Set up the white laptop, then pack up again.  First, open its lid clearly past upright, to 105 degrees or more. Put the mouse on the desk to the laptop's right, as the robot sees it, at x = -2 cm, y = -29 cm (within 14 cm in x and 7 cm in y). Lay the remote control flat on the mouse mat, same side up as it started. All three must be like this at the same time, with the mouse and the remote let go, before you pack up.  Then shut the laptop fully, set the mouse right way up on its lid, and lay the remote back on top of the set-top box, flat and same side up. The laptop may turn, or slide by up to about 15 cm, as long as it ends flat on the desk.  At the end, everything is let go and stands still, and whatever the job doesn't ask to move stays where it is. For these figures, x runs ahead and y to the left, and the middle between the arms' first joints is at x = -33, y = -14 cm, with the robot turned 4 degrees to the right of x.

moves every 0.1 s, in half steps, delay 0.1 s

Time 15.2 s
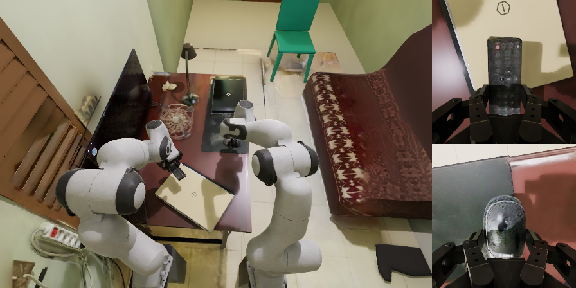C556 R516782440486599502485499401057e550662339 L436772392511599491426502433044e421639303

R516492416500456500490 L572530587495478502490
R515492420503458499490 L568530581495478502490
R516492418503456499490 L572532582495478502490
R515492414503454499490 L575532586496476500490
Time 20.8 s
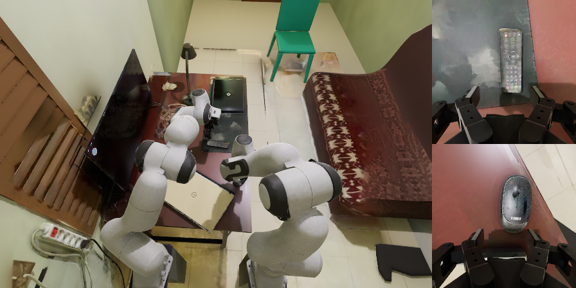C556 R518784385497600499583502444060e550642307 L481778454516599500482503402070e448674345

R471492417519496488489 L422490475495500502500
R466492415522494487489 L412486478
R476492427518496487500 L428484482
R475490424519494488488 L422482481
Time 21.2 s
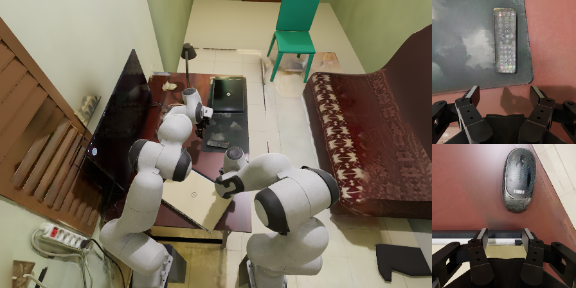C556 R510785374500600507584504446048e545640300 L470776454516599499482502402070e445671344

R477490425522494487489 L420480481
R471490419525494486490 L409478481
R485492432520496486500 L427482479
R485492431520496486489 L424482480
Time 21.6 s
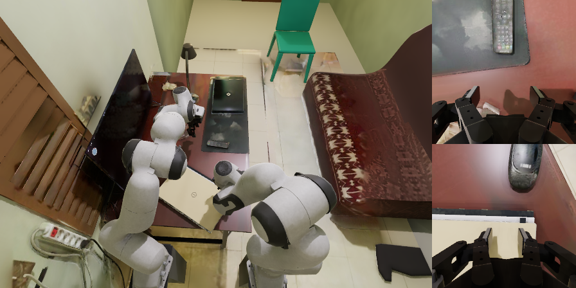C556 R502785364504599516586505450037e542639293 L459774454516599499482502402070e441668343

R487490433523496485489 L422482480
R480492428525494484489 L411480480495502502500
R494494447523496485500 L430484480495500502500
R496494447523496483488 L439484481e471482491
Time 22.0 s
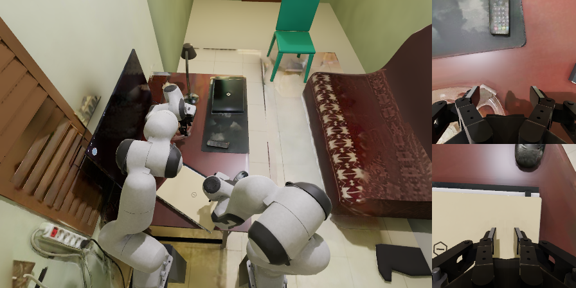C556 R494784354507597524588505453026e538638284 L447771454515599499482502402070e437666343

R498494448525496484488 L448486480e473484492
R490496441528496483489 L449486481
R503496456523498483500 L463490480
R503498456527498480489e479516413 L477492481494502498500
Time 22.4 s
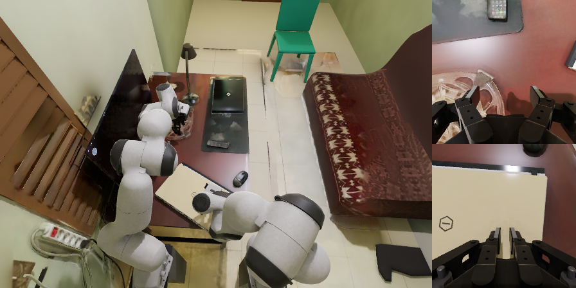C556 R486784344508594532590507457014e535639275 L439769454515599500482502402070e433664342

R500498455529498479489e480518416 L492496480494502498500
R489500445529496479489 L501498481
R493498461526498482500 L503500482
R493504461528496483500 L502500484
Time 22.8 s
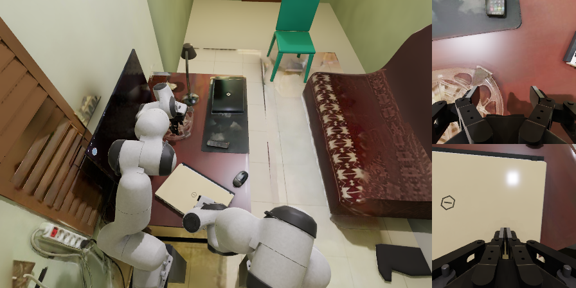C556 R481785334513590541592505461002e532641267 L437769453515599499482502402070e432664342

R498512461528496483500 L499498485
R496522454531496480498 L497498490
R505518474526498482498 L498498495
R507524477528498483498
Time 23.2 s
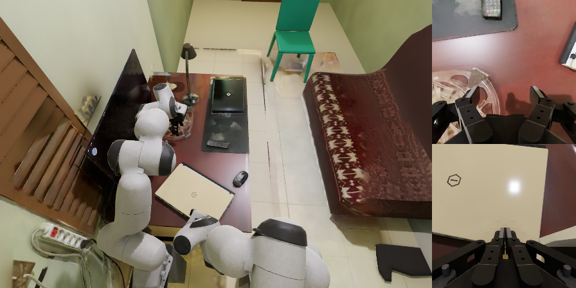C556 R476787323515586550594504465002e529643259 L437769451516599497481500402070e432663342

R510528480527500485498
R510532478525500484498
R511532481525502484498
R517524494520504486498
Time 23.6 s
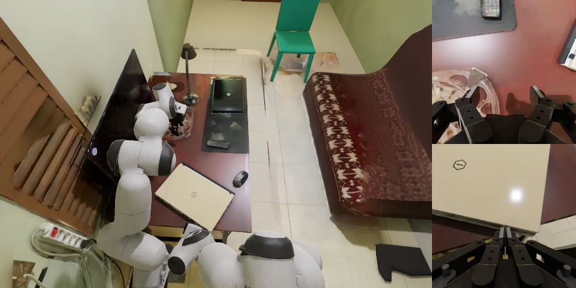C556 R473791315515581557595504469002e525647253 L437768451516599497481500402070e432663341

R520520503519506488498
R523518507518506487498
R523518507515506489498
R523518507515508489498
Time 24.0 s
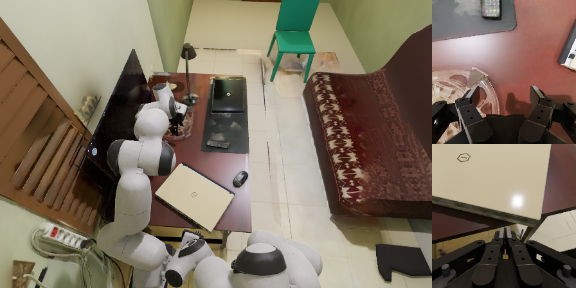C556 R471794310516577562596503472002e523650247 L437769451516599497481500402070e432663341

R524518509515508489498
R526518512515508489498
R526518512514508490498
R526518512512508490498
